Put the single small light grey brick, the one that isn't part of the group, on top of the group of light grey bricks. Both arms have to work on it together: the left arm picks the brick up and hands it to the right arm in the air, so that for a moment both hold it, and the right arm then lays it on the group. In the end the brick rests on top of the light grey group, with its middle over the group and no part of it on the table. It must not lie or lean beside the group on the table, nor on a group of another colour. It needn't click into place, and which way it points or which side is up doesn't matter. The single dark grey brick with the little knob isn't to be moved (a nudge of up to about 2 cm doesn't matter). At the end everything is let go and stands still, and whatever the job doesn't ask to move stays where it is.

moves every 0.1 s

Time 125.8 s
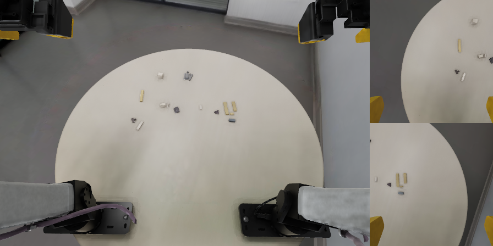C557 R569557334499589546600500502094 L433554335504587549600499495094

R502498502501500500500 L508505500499504501493
R503497503502501499500 L517510500498508502493
R505494506504501499500 L528515501498513504489
R507492508505501499500 L534515502499516505492
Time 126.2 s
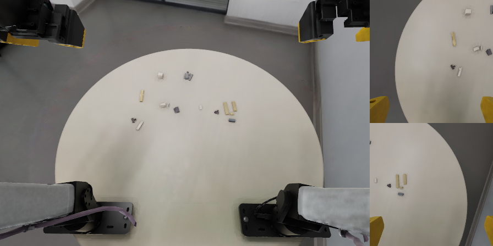C557 R569556335499588547600500502094 L440560335508590543599499485082

R507492508506502499500 L531512501500514505500
R509490508506502498500 L531511500501514505493
R509490508506502498500 L532512501501515506493
R509490507506502498500 L530511501501514505500
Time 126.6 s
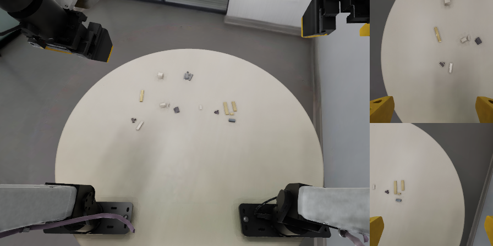C557 R571555337501586551600499500094 L451566335512591539594502467074

R509489508507502498500 L530512502500515505492
R510488508507502498500 L532514503500515506492
R510488506506502498500 L531514503499515505500
R509488506506502498500 L532517504498515506493
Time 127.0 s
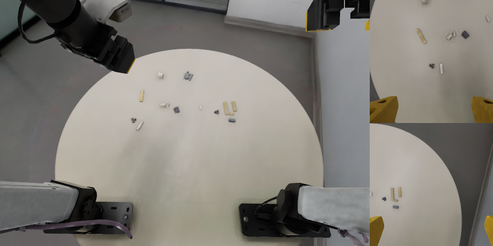C557 R573553339503584555600498498094 L462570335514593534587506450065

R510486508507502498500 L534517505498515506493
R509486508507501498500 L532516504499515505500
R510486507507502498500 L532517504499515505492
R509485508508501497500 L534517504499516505492
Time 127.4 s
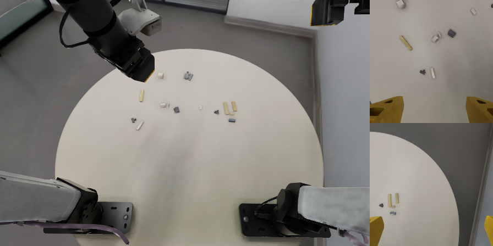C557 R575552342505581558600497496094 L474576335514595529576508436055

R509485508508501497500 L533516504498515505500
R509485507507501498500 L534517504498515505492
R509486507507501498500 L536515505499516504492
R509485507507501497500 L535510507501516503500
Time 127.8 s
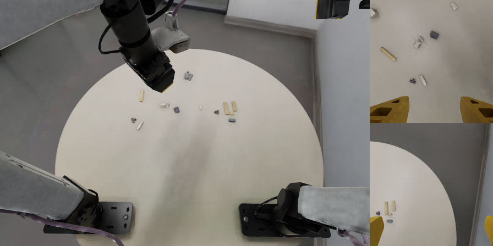C557 R577550344507578562600496494094 L483583335513597521565507424046

R508485508508501497500 L537509508501516503493
R509485507508501497500 L540507509502517502493
R509486506507501498500 L539506509502516501500
R509487505506501498500 L539508509501517502492
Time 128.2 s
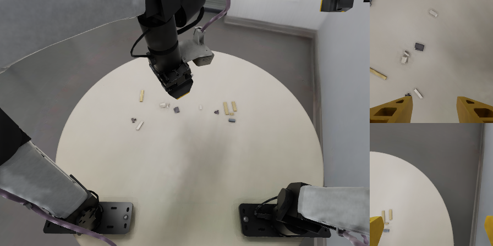C557 R580547346510574567599494492094 L495590335511598514548507413037

R508487506507501498500 L541509509501517502492
R507487506507501497500 L539509508501516501500
R508488506506501498500 L539511506500517502493
R509489505506502498500 L541511507500518501493
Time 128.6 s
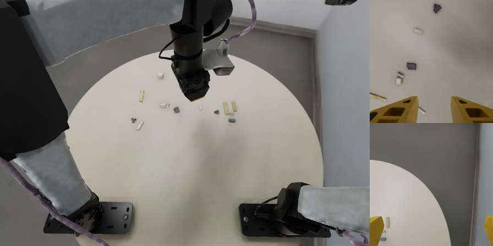C557 R582544349512570571599493490094 L506596336509599509532506406027

R509489505506502498500 L539510506500517501500
R508489506506502498500 L538513504499518502500
R509490506505502498500 L539514504499518503500
R509491505505502498500 L537513504499517502500
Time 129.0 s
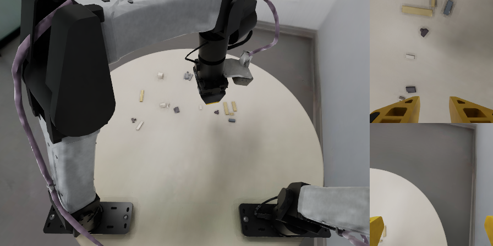C557 R583542351514566574599492489094 L516601337506600505517504402026

R508494503503502498500 L537517502498518502500
R506496502 L537518503498518502500
R505497501 L535518502498517502500
R504497501 L531521501498517501500
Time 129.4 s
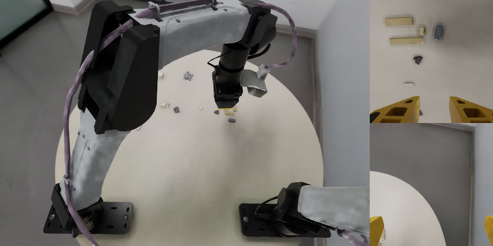C557 R584541351515564575599491488094 L528610338502600501497501400026

R504497501 L525519501498515501500
R504497501 L521517501498514500500
R504497501 L518515501499512500500
R503497501 L516512500499510499500
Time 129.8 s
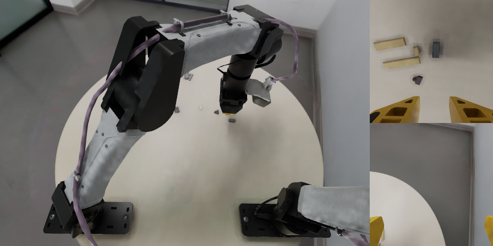C557 R584541351515564575599491488094 L532616339499600498486498401026

R502497500 L514506499499507499500
R501497500 L511505499500504498500
R501497500 L509505500500502498500
R500497500 L507508499
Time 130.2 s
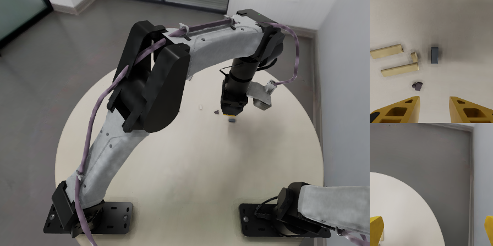C557 R585541352516564575599491487094 L533618338498600498481497402025

R500497500 L507511499
R500498500 L506513498
R500498500 L505514497
R500498500 L505511497
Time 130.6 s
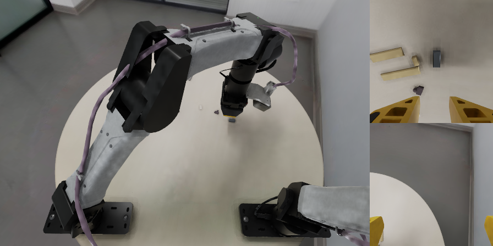C557 R585541352516564575599491487094 L534620339498600498481498402025

L505509497
R500498500 L505509497
R500498500 L505508497
R500498500 L505507497
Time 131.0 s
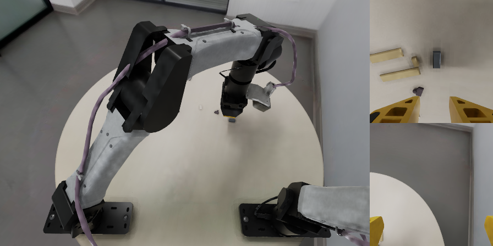C557 R585541352516564575599491487094 L534620339498600498481498402025

L505507497
L504506497
L503504497
L502502499
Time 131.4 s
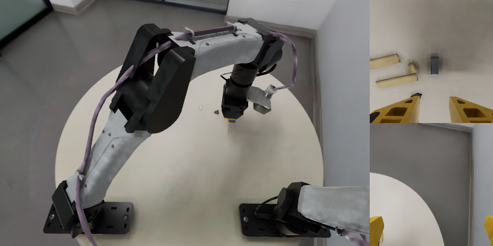C557 R585540352516564575599491487094 L535622338498600497480497402025

hold
hold
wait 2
L503506500500500500494
L505512499500500500494
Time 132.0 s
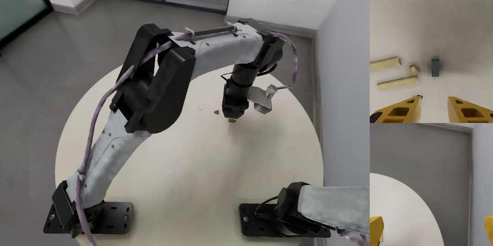C557 R585540352516564575599491487094 L536623338499600497480497402021

L504512499
L501514497
L501513498
L500513499
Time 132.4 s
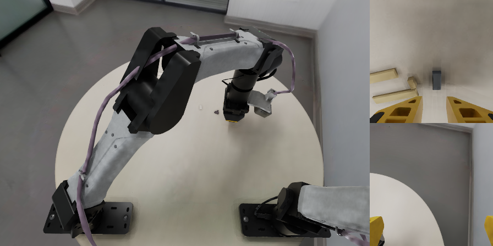C557 R585540352516564575599491487094 L537627338500600497479497402020

L500510498
L499509498
L499509499
L499508499
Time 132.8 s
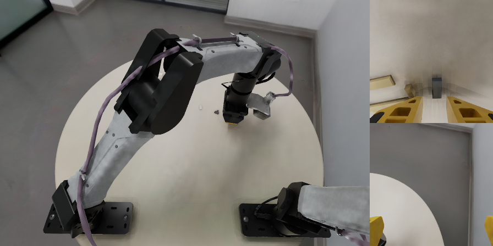C557 R585540352516564575599491487094 L537629338499600497479497402020

L499508499
L499507499
L499506499
L499505499
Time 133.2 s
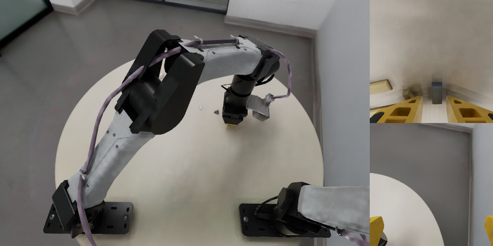C557 R585540352516564575599491487094 L537631338499600497479497402020

L499504499
L499504499
L499504499
L499503499
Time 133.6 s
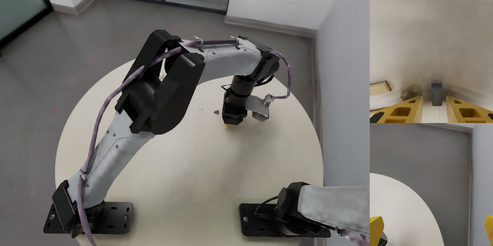C557 R585540352516564575599491487094 L537631338499600497479497402020

L499503499
L499503499
L500502499
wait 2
L500501499500500500486
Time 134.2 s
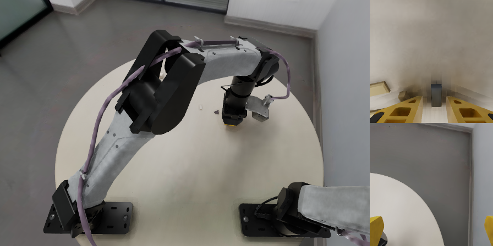C557 R585540352516564575599491487094 L537632338499600497479497402015

L500501499500500500485
L499501499500500500495
L499501498
L499501498
L499501498
L499501498
L499501498
L499501498
L499501498
L499501498
L499501498
L499501498
L499501498
R494502497502497502495 L498494498499498499500
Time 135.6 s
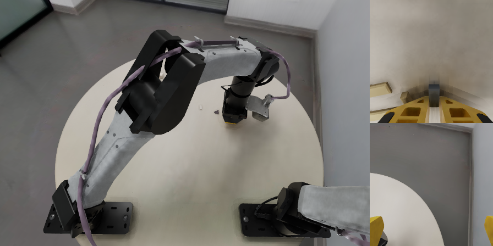C557 R585540352516564576599491487093 L537632338500600498479498402007

R487505495504493503495 L497486497499497497500
R475511490506487506491 L495479496499492490500
R463518484507481508494 L494472496498488484500
R457519483508478510492 L492465495498485479500
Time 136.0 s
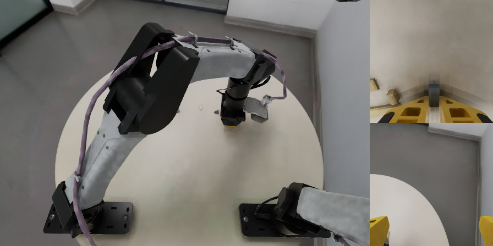C557 R580542349506558582600495496083 L536632335508600496484498401007

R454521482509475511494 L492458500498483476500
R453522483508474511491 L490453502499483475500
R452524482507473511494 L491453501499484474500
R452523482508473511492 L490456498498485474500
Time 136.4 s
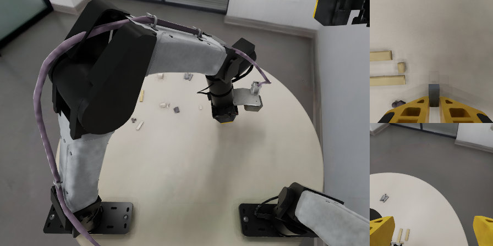C557 R568546345483548586598503518072 L533624334532595499499499400007

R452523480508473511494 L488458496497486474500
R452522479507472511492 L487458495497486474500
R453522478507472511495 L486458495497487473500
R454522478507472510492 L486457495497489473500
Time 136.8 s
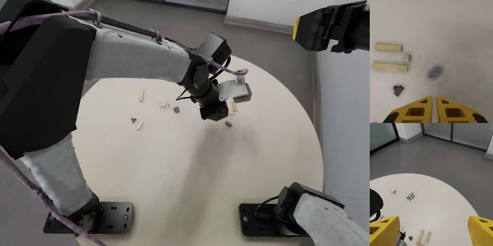C557 R556552340459538583591508541062 L528616332556583504512497401002

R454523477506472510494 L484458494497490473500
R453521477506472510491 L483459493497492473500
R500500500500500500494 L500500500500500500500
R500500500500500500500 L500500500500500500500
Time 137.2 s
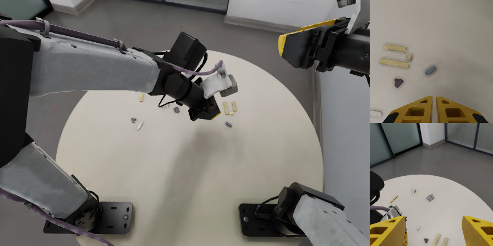C557 R549554336445531578583510555052 L525612330568573505518491402002

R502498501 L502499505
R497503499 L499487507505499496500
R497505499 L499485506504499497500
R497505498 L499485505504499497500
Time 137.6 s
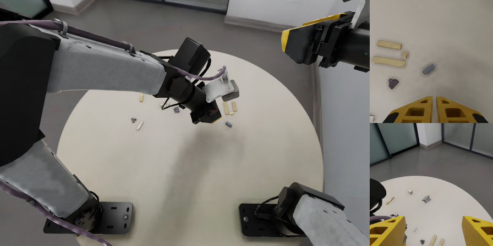C557 R550553337446531579584508554052 L525614330567574505517491402002

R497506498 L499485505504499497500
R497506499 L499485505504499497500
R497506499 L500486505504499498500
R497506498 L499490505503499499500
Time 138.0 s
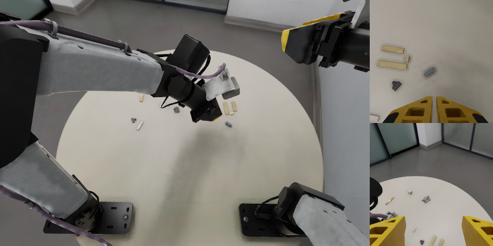C557 R550553337446531579584508554052 L525611330569572507517493402002

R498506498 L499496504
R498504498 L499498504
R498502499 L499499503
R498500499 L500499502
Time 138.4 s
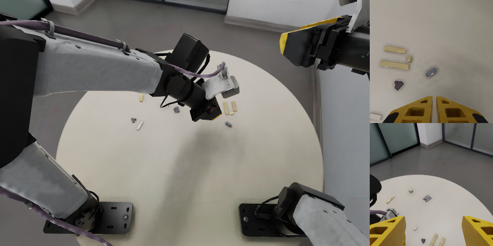C557 R550555337446531578584509554052 L525611331568572508517494402002

L500498502
L500498501
L501498501
L501498501
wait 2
R504499501498503499500 L502499501501503502506
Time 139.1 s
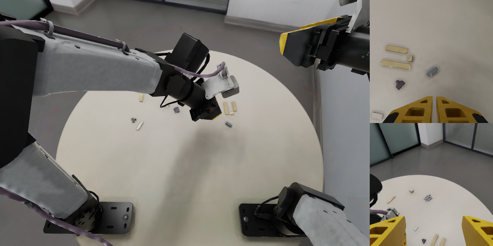C557 R550555337445531578583510554052 L525611331568573508518494402002

R508499502495506499500 L504499501502506504506
R515496505491511497500 L507499503504512509506
R523490509489515494500 L509503503506517512500
R529484512490518491500 L511508503507520515505
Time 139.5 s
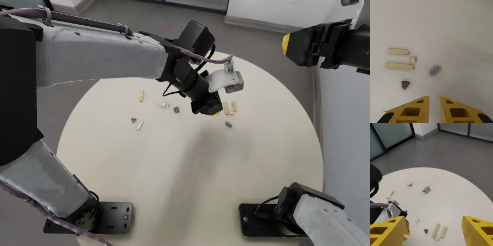C557 R552556336452541577587515546052 L525608333562579504509498400009

R532486513489520490500 L511511501508521516500
R532488513487520490500 L513510500508522516506
R532489513487520489500 L512509501509523516505
R533488513488520488500 L512510502509523516506
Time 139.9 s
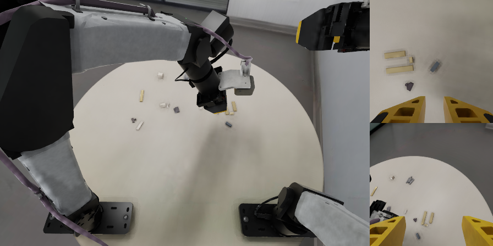C557 R559555339466556576594516531052 L528607333550587498491503400015

R534488511488521487500 L511511502508523517500
R534488511487521487500 L511513501508523517506
R535488511487520486500 L511513502508523517505
R535488511488520485500 L511515502508522517506
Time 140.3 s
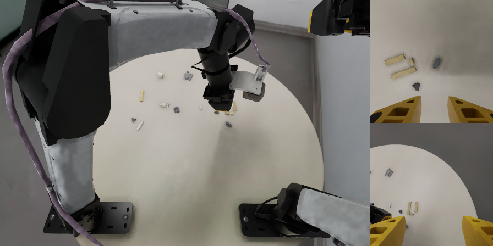C557 R568554342487572568599508511052 L531606334532595495466507406024

R535488510488519484500 L510517502507522517500
R527489507493515487500 L507517501505516513500
R520489505498511491500 L505519500505516513500
R513491502500507494500 L503519499505518516500
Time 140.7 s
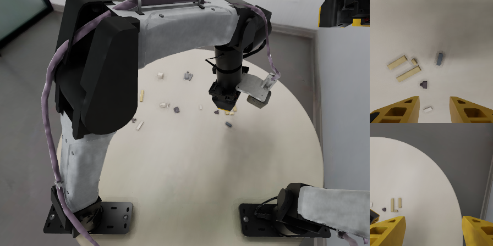C557 R574553343501579562600499499052 L533607335519598497450507414026

R508490502501504496500 L504522499505520518500
R506491503501503497500 L504524499506522518500
R505491503501503497500 L502526499504516514500
R504494503501502498500 L500524499502510509500
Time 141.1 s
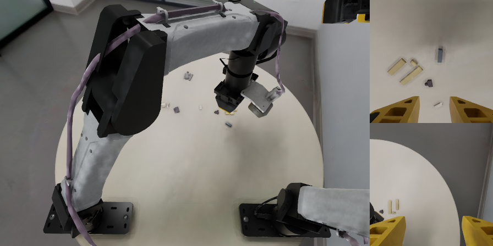C557 R575552344504578562600497497052 L534610336506600502435505424026

R503497501 L500523498500505506500
L499524496499503505500
L500526495498502505500
L499529494497502505500
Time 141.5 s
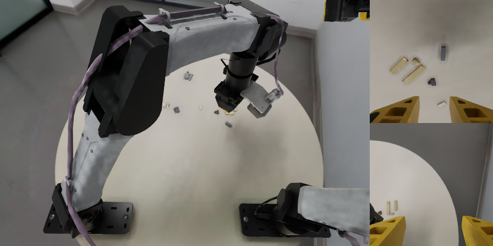C557 R576551344505578562600497496052 L534611337505600504434506425026

L498528492497502506500
L497527492496502506500
L498525492496502506500
L498525492496502505500
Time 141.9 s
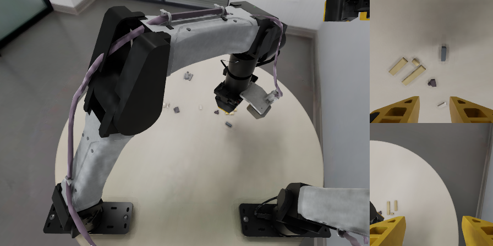C557 R576551344505578562600497496052 L534612337505600504434506425026

L498524492496502505500
L498523491496502505500
L499519492497502504500
L500512494498501503500
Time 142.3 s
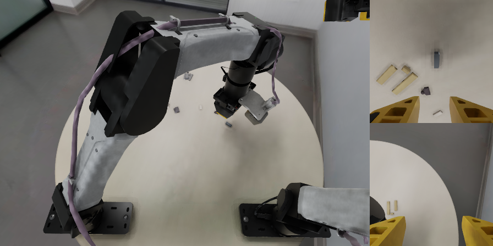C557 R576551344505578562600497496052 L534617335501600501432501426026

L501504498
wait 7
L500498501
L501498501
L501498501
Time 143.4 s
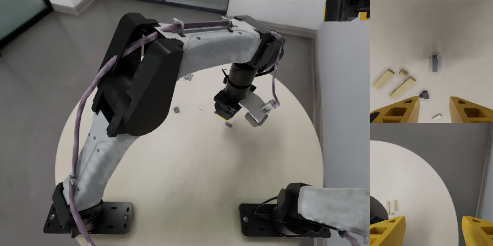C557 R576551344505578562600497496052 L534618335500600500432500427026

L500498501
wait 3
L500507499
L501514498499500500500
L501521497498500501500
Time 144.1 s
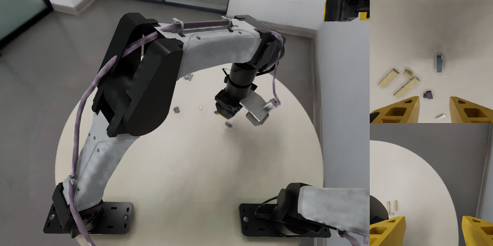C557 R576551344505578562600497496052 L535618336502600501432502427026

L499527495497500503500
L497524494496500503500
L497523494496500503500
L498520494497500502500
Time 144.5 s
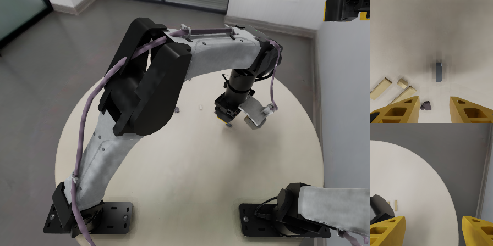C557 R576551344505578562600497496052 L535623335499600500432499427026

L499520495497500501500
L498518494497500501500
L498517494497500501500
L498516494
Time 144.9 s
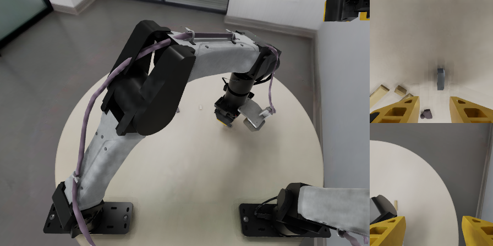C557 R576551344505578562600497496052 L535626336499600500432499427026

L498516494
L497516493497500501500
L497514493497500501500
L497513493
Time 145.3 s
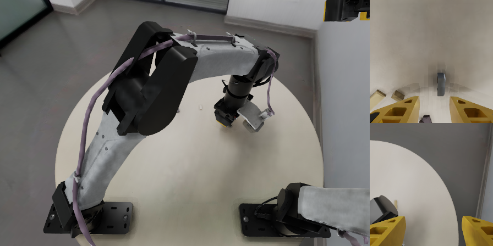C557 R576551344505578562600497496052 L535629336499600500432499427026

L498512494
L498512494
L498512494
L498511493
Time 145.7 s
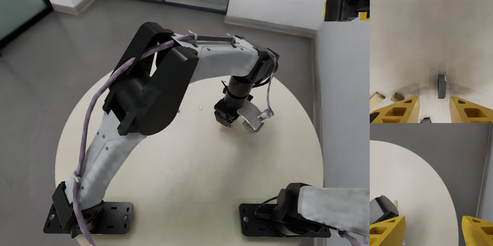C557 R576551344505578562600497496052 L535629336499600500432499427026

L497511493
L497510493
L498509494
L499506495
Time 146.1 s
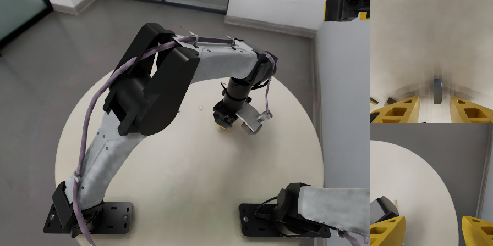C557 R576551344505578562600497496052 L534631335498600498432498427026

L500504496
L500503497
L500501498
hold
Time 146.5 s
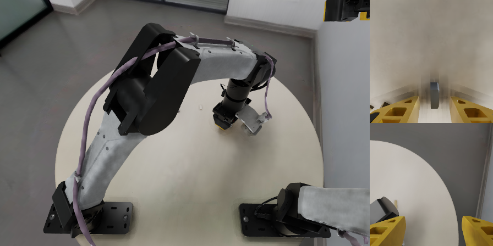C557 R576551344505578562600497496052 L534632334498600497432497427026

hold
L501500499500500500473
L501501499500500500473
L499501499500500501493
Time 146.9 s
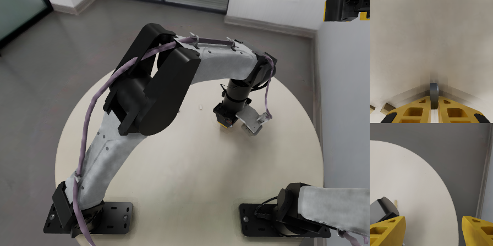C557 R576551344505578562600497496052 L534632334499600497432497427004

L499500499
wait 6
L499493500500498498497
L498486500500497497497
R493501499503498501500 L496480499499491491497
R487503497505495503500 L496474499499487485497
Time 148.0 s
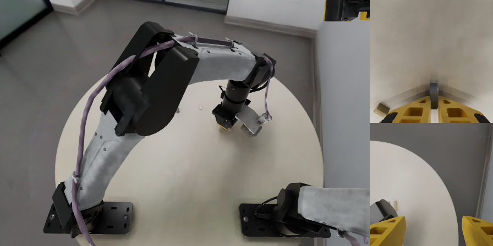C557 R576551344505577563600496496052 L533632332501600497435498424004

R477507492509490507500 L496468500498483480497
R466512487512485511500 L497462503498481477497
R459513485514481513495 L496458505499480476497
R456514484514478514495 L497457504498480475497
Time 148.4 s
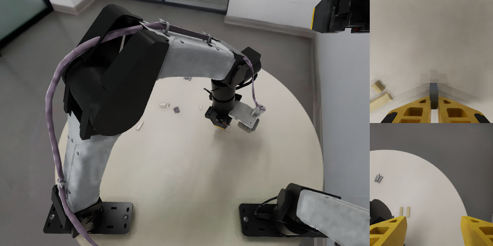C557 R567553342491567574600504508048 L531627331520598497449507414004

R457516484513477514500 L496459502497481475497
R457517484512476514500 L494460501496481475497
R457517484511475514500 L493461501496482475497
R457516483512474514500 L492460500496483475497
